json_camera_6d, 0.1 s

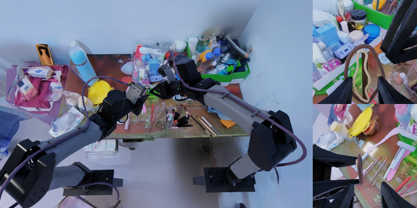R -5 -57 745, -79 6 61, 57 -30 77, 29. L -55 -41 761, 61 -47 64, 75 60 -28, 27. Camera 854, 0 -42 -91
{"right": {"position": [-0.005, -0.057, 0.745], "rotation": [-0.229, -0.953, -0.201, 0.566, -0.298, 0.769], "gripper": 0.029}, "left": {"position": [-0.055, -0.041, 0.761], "rotation": [0.254, -0.653, -0.714, 0.754, 0.596, -0.278], "gripper": 0.027}}

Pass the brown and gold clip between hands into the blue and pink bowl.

{"right": {"position": [-0.018, -0.068, 0.741], "rotation": [-0.211, -0.946, -0.247, 0.551, -0.324, 0.769], "gripper": 0.029}, "left": {"position": [-0.055, -0.041, 0.762], "rotation": [0.255, -0.652, -0.714, 0.754, 0.597, -0.276], "gripper": 0.014}}
